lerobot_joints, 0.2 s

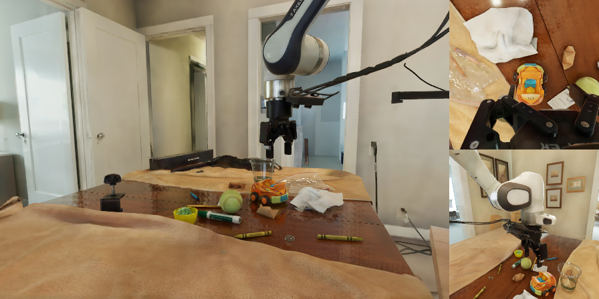R joints -9 7 -8 -133 -2 140 -4, 495 -156 148, -1 -3 -100, 18 98 -3, 88. Camera 187 530 250, 59 -80 -11, -80 -59 -2
{"j1.pos": -8.8, "j2.pos": 6.5, "j3.pos": -8.2, "j4.pos": -133.1, "j5.pos": -2.0, "j6.pos": 140.1, "j7.pos": -4.4, "grip.pos": 100}

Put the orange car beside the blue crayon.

{"j1.pos": -9.9, "j2.pos": 10.6, "j3.pos": -8.2, "j4.pos": -129.6, "j5.pos": 0.3, "j6.pos": 140.9, "j7.pos": -6.6, "grip.pos": 100}
